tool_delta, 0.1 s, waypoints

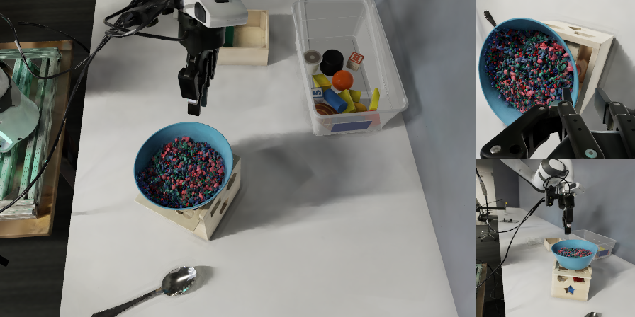R -71 649 442, -10 90 -43, 26 44 86, 30. Camera 884, 0 89 46, 100 0 0

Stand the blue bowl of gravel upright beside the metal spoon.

R498501516500498499499
